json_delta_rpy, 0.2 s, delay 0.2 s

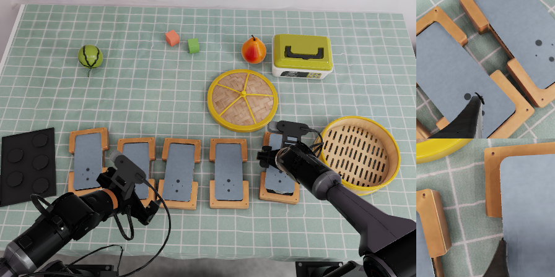R 306 -210 66, 38 -9 -92, -18 -98 2, 73. L 202 145 137, 41 -33 -85, -63 -77 -1, 95. Camera 9 -4 872, 40 -1 -91, -1 -100 1

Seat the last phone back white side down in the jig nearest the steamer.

{"right": {"position": {"x": 0.9, "y": -0.8, "z": -4.3}, "grip": 0.62}, "left": {"position": {"x": -0.3, "y": 0.0, "z": 0.4}}}
